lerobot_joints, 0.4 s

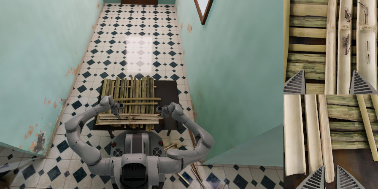R joints -31 -69 -49 -117 7 -44 59, 531 -224 65, 28 28 -92, 96 -15 24, 23. L joints -7 53 89 -104 -11 47 -62, 550 176 65, 13 -16 -98, -99 -1 -13, 93. Camera -122 -40 1408, 55 -1 -83, -2 -100 0
{"right_j1.pos": -30.5, "right_j2.pos": -68.9, "right_j3.pos": -48.5, "right_j4.pos": -117.0, "right_j5.pos": 6.6, "right_j6.pos": -43.7, "right_j7.pos": 58.9, "right_grip.pos": 19, "left_j1.pos": -6.8, "left_j2.pos": 53.2, "left_j3.pos": 88.6, "left_j4.pos": -103.8, "left_j5.pos": -11.3, "left_j6.pos": 47.0, "left_j7.pos": -61.8, "left_grip.pos": 78}

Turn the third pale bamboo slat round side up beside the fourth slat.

{"right_j1.pos": -25.8, "right_j2.pos": -65.3, "right_j3.pos": -50.8, "right_j4.pos": -110.7, "right_j5.pos": 5.7, "right_j6.pos": -43.2, "right_j7.pos": 65.1, "right_grip.pos": 20, "left_j1.pos": -8.8, "left_j2.pos": 48.3, "left_j3.pos": 89.6, "left_j4.pos": -95.1, "left_j5.pos": -11.9, "left_j6.pos": 44.1, "left_j7.pos": -67.4, "left_grip.pos": 79}
